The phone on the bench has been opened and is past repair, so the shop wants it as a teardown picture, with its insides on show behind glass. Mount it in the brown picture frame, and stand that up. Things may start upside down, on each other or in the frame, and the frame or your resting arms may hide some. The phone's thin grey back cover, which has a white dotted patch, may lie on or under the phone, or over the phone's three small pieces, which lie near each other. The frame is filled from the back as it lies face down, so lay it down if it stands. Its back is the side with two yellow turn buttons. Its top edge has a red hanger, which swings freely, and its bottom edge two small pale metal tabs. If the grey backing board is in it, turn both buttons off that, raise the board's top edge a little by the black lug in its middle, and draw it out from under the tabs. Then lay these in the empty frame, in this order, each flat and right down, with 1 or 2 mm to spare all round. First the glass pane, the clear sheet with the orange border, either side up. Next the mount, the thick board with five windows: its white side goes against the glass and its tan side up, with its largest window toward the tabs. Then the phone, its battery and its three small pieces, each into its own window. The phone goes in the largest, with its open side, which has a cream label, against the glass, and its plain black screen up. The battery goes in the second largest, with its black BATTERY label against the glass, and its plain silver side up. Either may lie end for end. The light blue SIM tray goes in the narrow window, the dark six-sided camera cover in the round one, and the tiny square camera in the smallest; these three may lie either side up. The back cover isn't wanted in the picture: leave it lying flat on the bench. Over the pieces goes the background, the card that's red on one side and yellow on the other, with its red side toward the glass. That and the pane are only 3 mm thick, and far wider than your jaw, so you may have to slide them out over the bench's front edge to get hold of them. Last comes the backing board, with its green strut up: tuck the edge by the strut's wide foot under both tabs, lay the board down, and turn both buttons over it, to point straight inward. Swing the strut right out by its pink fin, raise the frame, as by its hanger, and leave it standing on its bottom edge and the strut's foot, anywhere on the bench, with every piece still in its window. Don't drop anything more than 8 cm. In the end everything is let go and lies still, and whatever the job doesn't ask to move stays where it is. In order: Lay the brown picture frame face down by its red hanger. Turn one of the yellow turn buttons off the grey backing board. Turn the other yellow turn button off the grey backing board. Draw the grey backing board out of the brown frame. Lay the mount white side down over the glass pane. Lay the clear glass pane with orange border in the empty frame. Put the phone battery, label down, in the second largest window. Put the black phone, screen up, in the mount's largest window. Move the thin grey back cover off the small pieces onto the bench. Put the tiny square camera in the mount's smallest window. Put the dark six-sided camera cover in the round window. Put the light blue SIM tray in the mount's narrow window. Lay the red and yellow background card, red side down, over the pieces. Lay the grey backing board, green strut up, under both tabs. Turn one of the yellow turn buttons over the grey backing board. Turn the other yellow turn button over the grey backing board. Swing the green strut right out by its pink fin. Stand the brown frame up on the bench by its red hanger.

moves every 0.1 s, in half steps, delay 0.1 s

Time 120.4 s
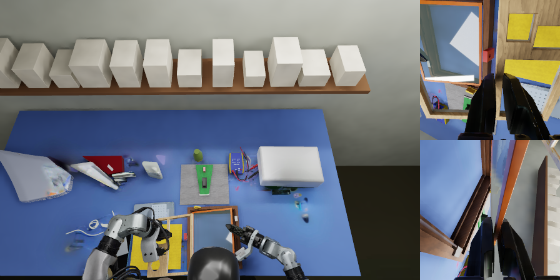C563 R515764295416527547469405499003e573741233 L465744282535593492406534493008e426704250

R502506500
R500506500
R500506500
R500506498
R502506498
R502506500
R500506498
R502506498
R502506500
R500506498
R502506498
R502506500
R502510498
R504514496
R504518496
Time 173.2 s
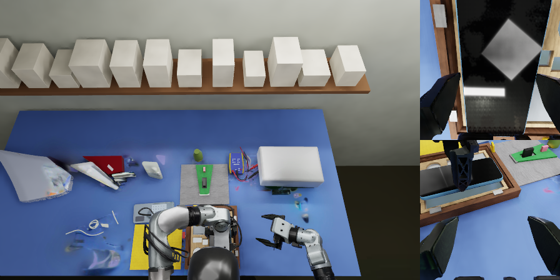C563 R543756290419551528533500594074e585722232 L510766285498598480400498497078e469700285

L504506502
L504512500
L502514500502498500490
L502510502
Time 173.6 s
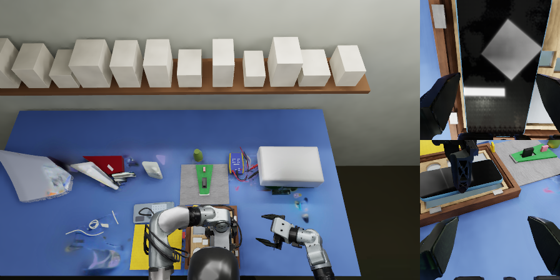C563 R543756290419551528533500594074e585722232 L510768284498598481400498498078e469701285

L502504504
hold
hold
hold
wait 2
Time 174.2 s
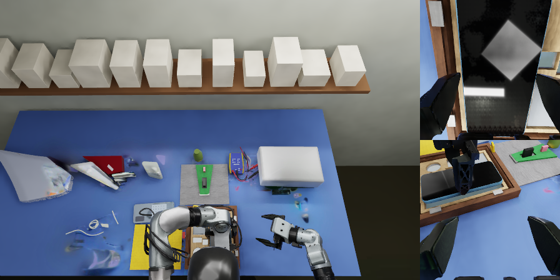C563 R543756290419551528533500594075e585722232 L510769285498598481400498497078e470701285

hold
L502498502504502500490
L502500502508502499490
L502500502510502499490
L500500502512500501490
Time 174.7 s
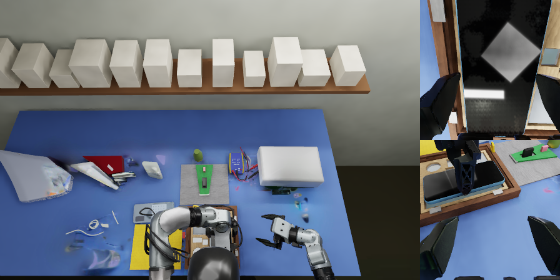C563 R543756290419551528533500594075e585722232 L511769285499599485400498497078e470701285

L498504504508500501490
L498508502
L500506500
L498504498
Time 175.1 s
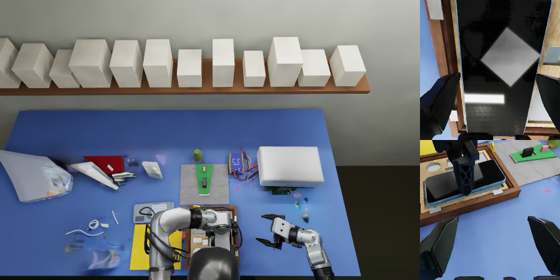C563 R543756290419551528533500594075e585722232 L510770286499599488400498497078e470700285

L498502496
L498502494
L499502492
L499502492
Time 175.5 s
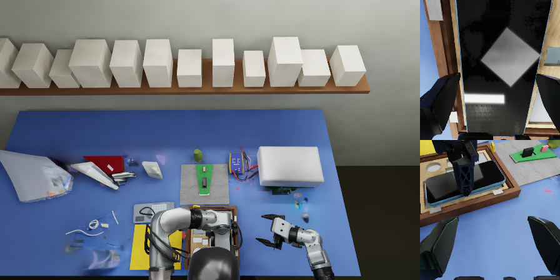C563 R543756290419551528533500594075e585722232 L511770286499599489400499497078e470701285

L499500492
L498500496
L498502496496500500490
L498504496492500501490
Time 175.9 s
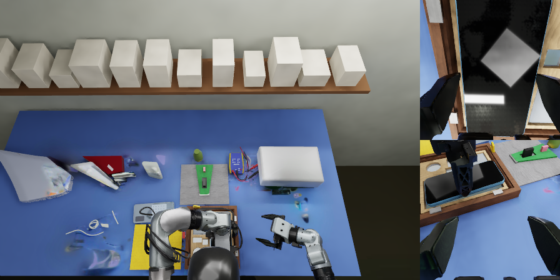C563 R543756290419551528533500594075e585722232 L511770285499599489400498497078e470701285

L498504496488500501490
L500504500488500501490
L500502498490500499490
L502498496
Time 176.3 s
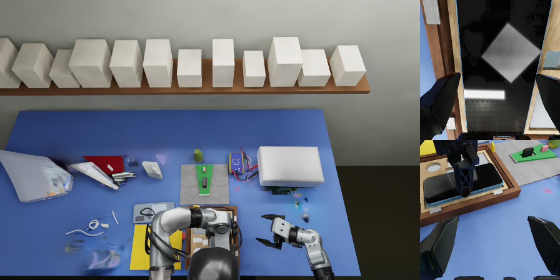C563 R543756290419551528533500594075e585722232 L510771285498599483400497498078e470702285

L500498496
L500500496
L500500496
L500500496
L500500496
L500500496
L500500496
L500500496
L500500496
L500500496
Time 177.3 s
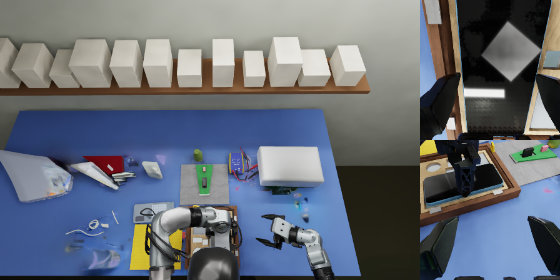C563 R543756290419551528533500594075e585722232 L510771285499598482400498497078e470702285

L500500496
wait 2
L500500494
L501498492
L500498496
hold
L500500504
L500502504
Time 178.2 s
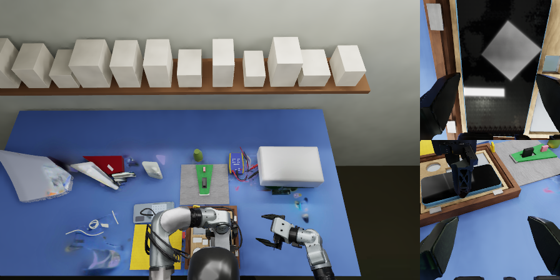C563 R543756290419551528533500594075e585722232 L510771284499598481400498497078e470702285

L500502504
L500502506
L500500506
L500500504
L500500506
L500500504
L500500506
L500500506
L500500506
L500500504
L500500504
L498500504
L500500504
L500500504
L498500504
L498500506
L497500508
L497500510
L497500508
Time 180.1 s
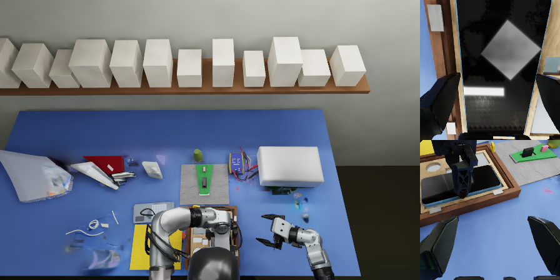C563 R543756290419551528533500594075e585722232 L511771284499598480400499497078e470703285

L498500506
L498500504
L498500504
L498500504
L498500504
L498500506
L498500504
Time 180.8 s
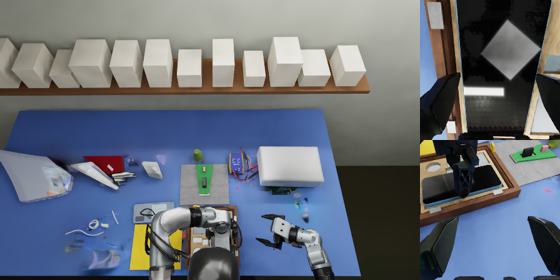C563 R543756290419551528533500594075e585722232 L510771284499598481400498497078e470703285

hold
hold
L498500504504500500490
L498500506506500500490
L498500506
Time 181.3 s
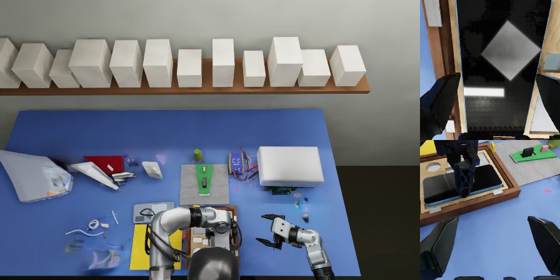C563 R543756290419551528533500594075e585722232 L510771285499598482400498497078e470703285

L500498504
L500498504
L500498504
L500498504
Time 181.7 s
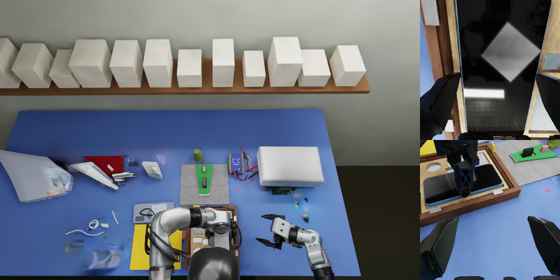C563 R543756290419551528533500594075e585722232 L510771285498599483400498497078e470702285

L500498504
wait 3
L500498502502500500514
L500500502500500500505
hold
hold
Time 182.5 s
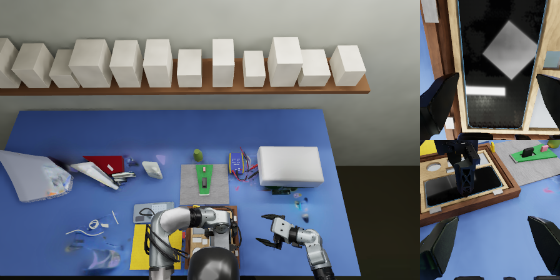C563 R543756290419551528533500594075e585722232 L510771285499599484400498497081e470702285

hold
hold
hold
hold
L500478498
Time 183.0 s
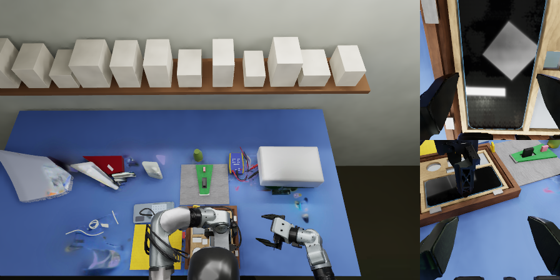C563 R543756290419551528533500594075e585722232 L510771285499599483400498497081e470701285

L500456498
L502436496
L503434492
L502456494
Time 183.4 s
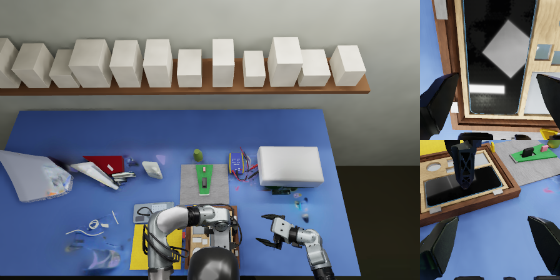C563 R543756290419551528533500594075e585722232 L510762286498599485400498497081e468698284

L502478494
L502494496
L502496496
L502496498
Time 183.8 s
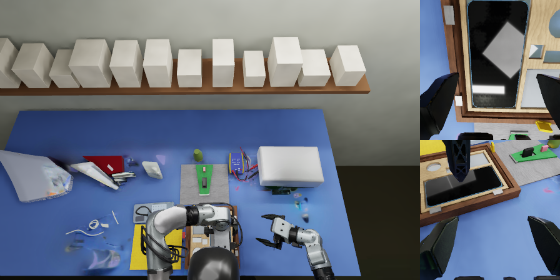C563 R543756290419551528533500594075e585722232 L510760285498599483400498497081e468696284

L502496498
L502496498
L502496498
L502496500
L502496500
L502496500
L502496500
L502496500
L500496506500494498500e494498500
L490494525500476494500e478502498
L472494552499450492500e456508495
L448496578497424490500e434516491
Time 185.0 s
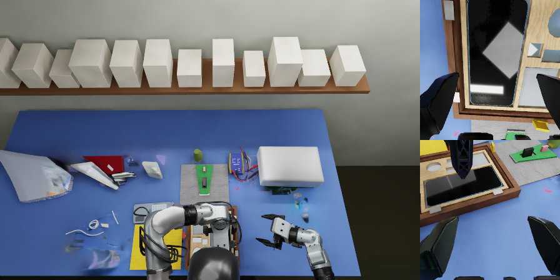C563 R543756290419551528533500594075e585722232 L507760289502599483401500485081e463697283

L419498594495404490500e419520482
L384500599495390490500e410522469
L353506591494382494500e407520459
L330508573492378497500e412518447
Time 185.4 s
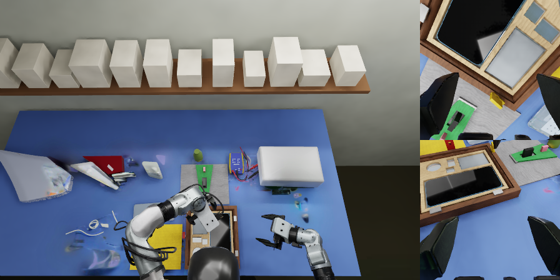C563 R543756290419551528533500594075e585722232 L487760305518598487430503429081e449700278

L318510548492382499500e422514442
L320508522492390501500e432510439
L335506501494406502500e446504442
L370502490496426502500e463502453
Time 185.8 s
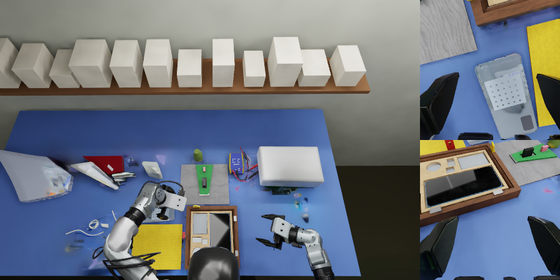C563 R543756290419551528533500594075e585722232 L455762310522598496490498401081e436702269

L417500490498452502500e478500470
L462502493498478502500e491502487
L488500499498492500500
L496500500
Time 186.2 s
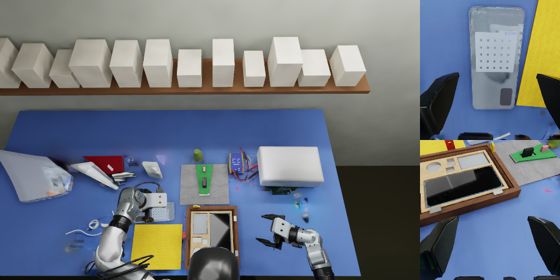C563 R543756290419551528533500594075e585722232 L445762308521598500510497401081e433702264

hold
hold
hold
L508524501
L516546501
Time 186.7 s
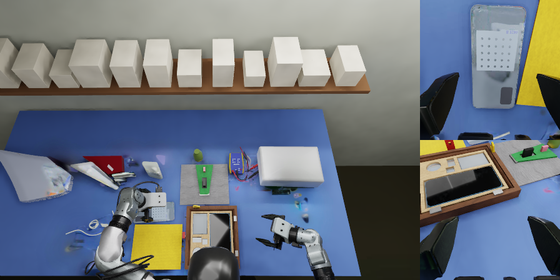C563 R543756290419551528533500594075e585722232 L445763308521598499510497401081e433703265

L524560504
L522560504
L514538503
L502516502
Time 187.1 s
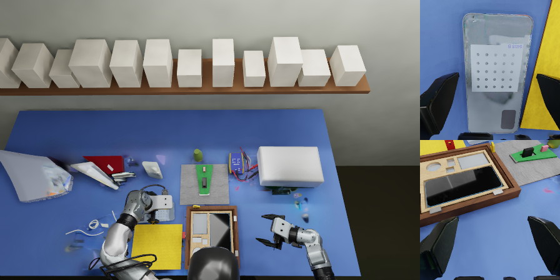C563 R543756290419551528533500594075e585722232 L449773309522598498510496401081e434706267

hold
hold
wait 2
L500510498
L500516498
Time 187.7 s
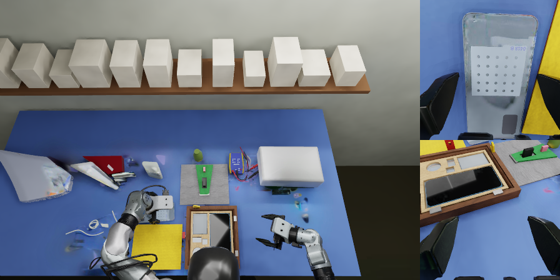C563 R543756290419551528533500594075e585722232 L449773309521598499511497401081e435707268

L500518500
L500514502
L500508502
L500504500
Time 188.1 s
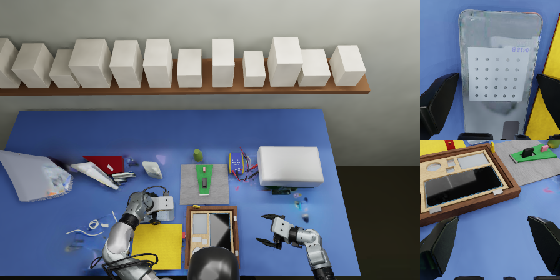C563 R543756290419551528533500594075e585722232 L449776309521598499511497401081e435708268

hold
hold
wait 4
L500502498500502500460
L500502498500502500460
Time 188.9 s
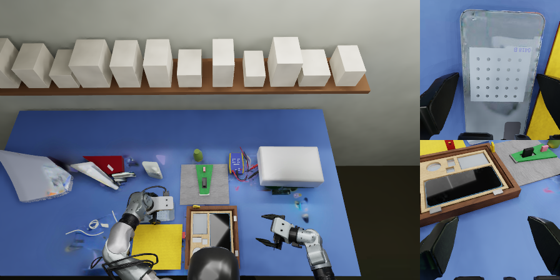C563 R543756290419551528533500594075e585722232 L449776309521598500511498401073e435708268

L500502496498502500460
L500502498498502502460
L500502498498500502460
hold
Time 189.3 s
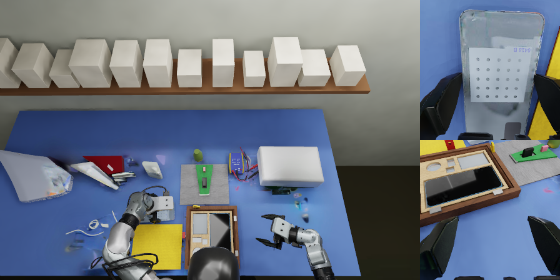C563 R543756290419551528533500594075e585722232 L449776309522598500510498401073e435708268

hold
hold
hold
hold
hold
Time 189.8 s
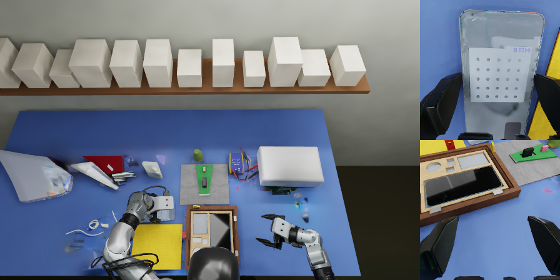C563 R543756290419551528533500594075e585722232 L449776309521598500511497401073e435708268

L498480496
L496458494
L479458480502524500490
L466470469504546498490
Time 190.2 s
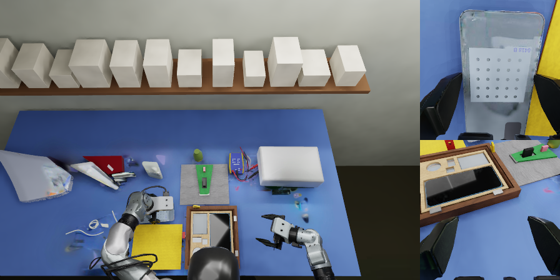C563 R543756290419551528533500594075e585722232 L448772307521598498508496400073e434706266

L455486454502564498490
L450492448502570498490
L444494444502572500490
L444496442502574500490
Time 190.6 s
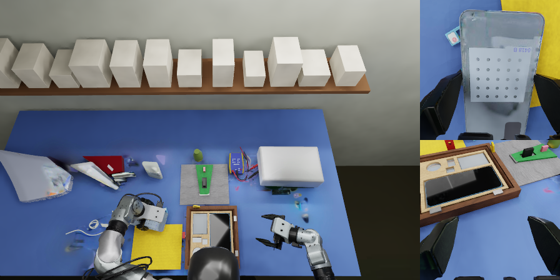C563 R543756290419551528533500594075e585722232 L440771299520597490470496405073e431705262

L444496442502574500490
L442496439502572500490
L438494439502572498490
L439494437500572500490
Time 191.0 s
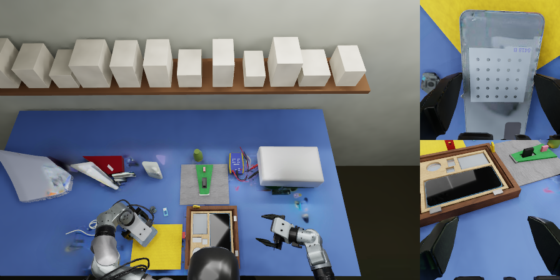C563 R543756290419551528533500594075e585722232 L431771289514597483432497426073e430706260

L439494435500572500490
L439496433498572502490
L435496433498570502490
L429492434498570506490
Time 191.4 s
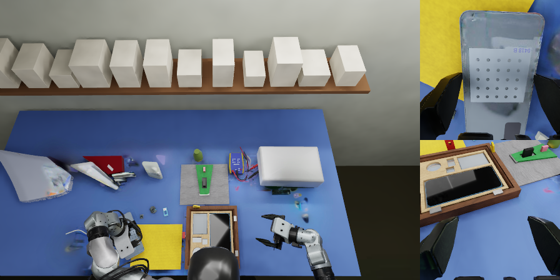C563 R543756290419551528533500594075e585722232 L423772279509597479408500461073e429706258

L436496447499560508490
L449504460500552506490
L470520476500530504490
L479530484498514504490
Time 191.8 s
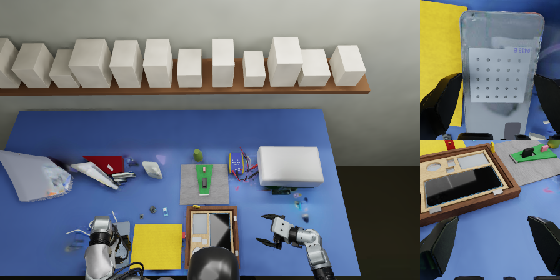C563 R543756290419551528533500594075e585722232 L416773272501597478400499492073e427705253

L488522493
L492510497
L490498495
L492498493
